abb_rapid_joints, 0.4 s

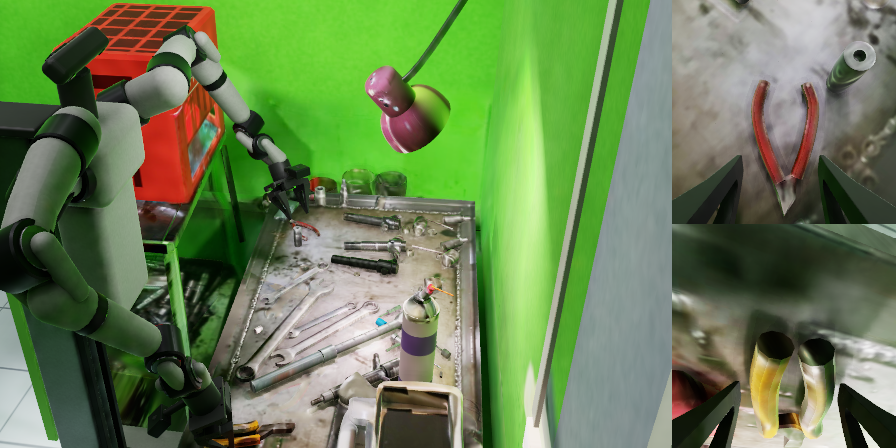R joints -55 73 -98 -110 -102 -16 -17, 288 -257 16, 32 11 -94, -32 95 0, 62. L joints -27 93 -72 -82 48 -29 -34, 274 463 42, 44 -43 -79, -71 -71 -1, 48. Camera 628 -1183 1077, -13 83 -54, 99 15 0
T_ROB_R: MoveAbsJ [-55.5,73.4,-97.6,-110.1,-102.4,-16.1,-17.2], vmax, fine, tool0;
T_ROB_R: g_MoveTo 61.6;
T_ROB_L: MoveAbsJ [-27.2,92.8,-72.1,-81.8,48.0,-28.6,-33.8], vmax, fine, tool0;
T_ROB_L: g_MoveTo 48.3;

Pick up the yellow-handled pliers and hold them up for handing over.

T_ROB_R: MoveAbsJ [-55.5,73.3,-97.6,-110.1,-102.4,-16.1,-17.3], vmax, fine, tool0;
T_ROB_R: g_MoveTo 60.1;
T_ROB_L: MoveAbsJ [-27.5,93.1,-72.3,-82.2,48.2,-27.7,-34.4], vmax, fine, tool0;
T_ROB_L: g_MoveTo 49.8;
